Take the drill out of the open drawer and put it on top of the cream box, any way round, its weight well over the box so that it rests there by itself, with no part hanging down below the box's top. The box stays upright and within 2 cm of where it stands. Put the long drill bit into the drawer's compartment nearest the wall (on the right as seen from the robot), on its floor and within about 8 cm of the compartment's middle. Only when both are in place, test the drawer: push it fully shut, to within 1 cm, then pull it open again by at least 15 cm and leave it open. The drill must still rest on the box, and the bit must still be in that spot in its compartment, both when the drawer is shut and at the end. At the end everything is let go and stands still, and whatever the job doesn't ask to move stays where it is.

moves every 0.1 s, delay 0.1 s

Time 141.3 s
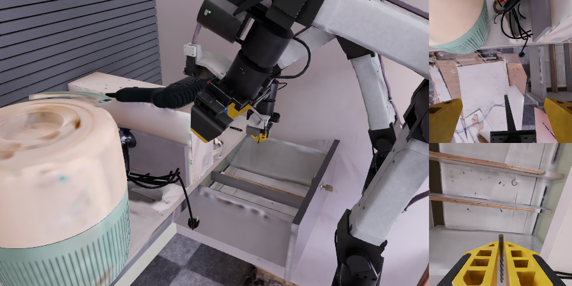C530 R537645499489599491407493537004 L502572385460589523552501585094

R518521500499511503497
R515513500498509502497
R509516503498507503497
R504524507499506504497
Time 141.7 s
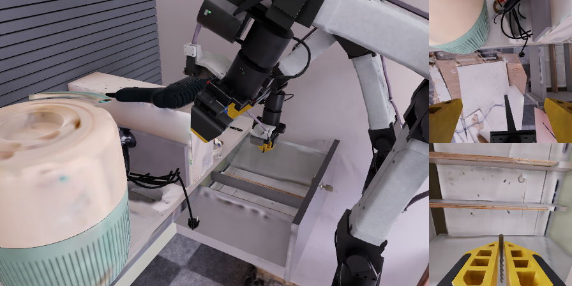C530 R541654498487599491411492545004 L502572385460589523552501585094

R507535505498505502497
R510530501497504500497
R509529502497504500497
R505530505498504502497
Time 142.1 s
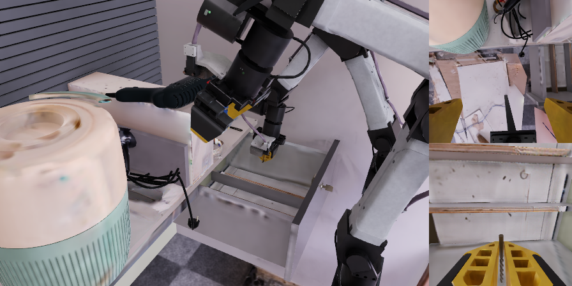C530 R542665499485599492412491548004 L502572385460589523552501585094

R506537506498504502497
R509528502497503500497
R508524502497503500497
R503520505498503502497
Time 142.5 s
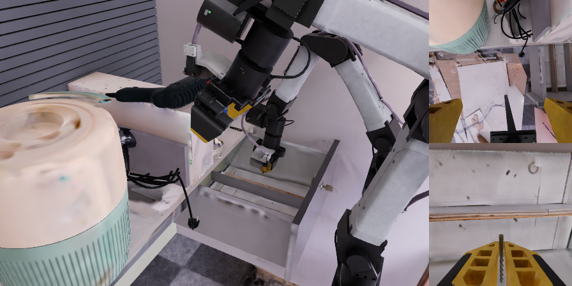C530 R543676499485598491414491549004 L502572385460589523552501585094

R503521505498503502497
R504517504498502501497
R502512505
R500505506500502502497
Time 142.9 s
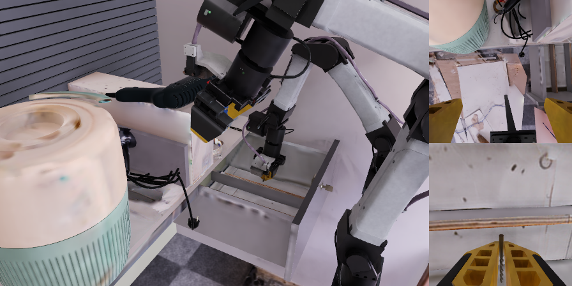C530 R544684499485598490414492550004 L502572385460589523552501585094

R499504508500502503497
R498503508500502503497
R499505507
R499505507
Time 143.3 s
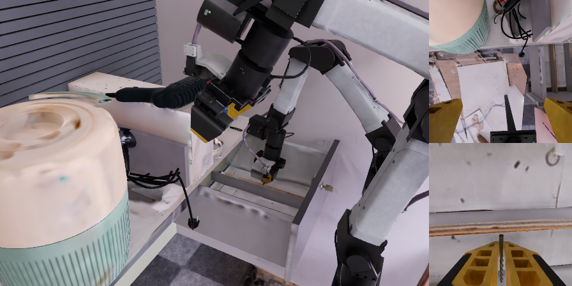C530 R544687499485598490414493551004 L502572385460589523552501585094

R497504508500501503497
R497503509500501503497
R496499509501501503497
R495496510501501504497
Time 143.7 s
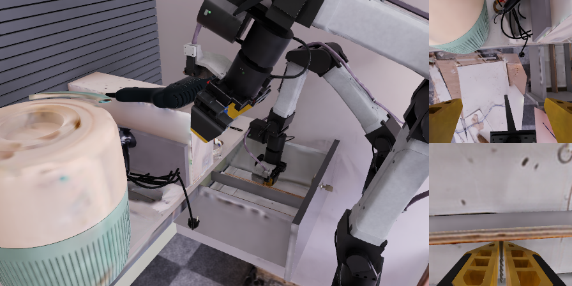C530 R545691498486598489414494551004 L502572385460589523552501585094

R494494511501501504497
R495494510501501503497
R495494510501501503497
R495495510501501503497
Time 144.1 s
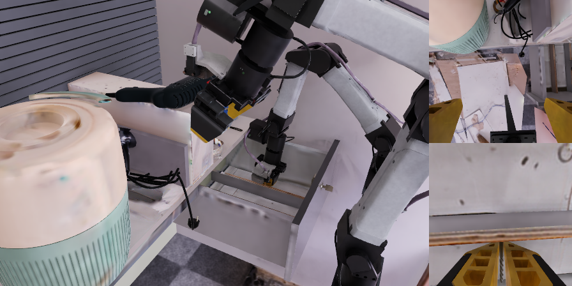C530 R545691499486598489414493551004 L502572385460589523552501585094

R495495509501501503497
R495495506
R496496504
R496496503
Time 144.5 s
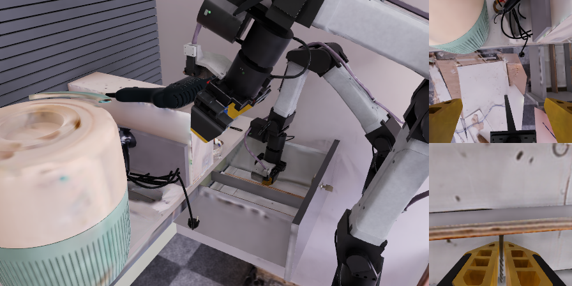C530 R545691500485598489415492552004 L502572385460589523552501585094

R496496503
R497497502
R498497502
R498497502
R499497501
R499497501
R499497501
R499498501
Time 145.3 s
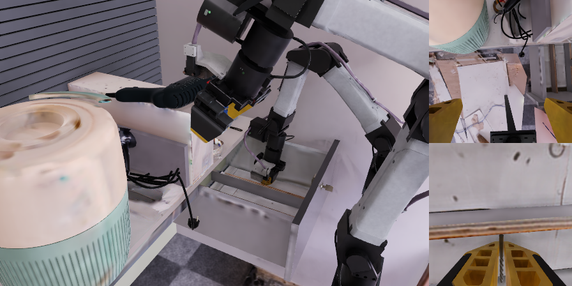C530 R544690501484598490415491552004 L502572385460589523552501585094

hold
hold
hold
R500503500
R501506500
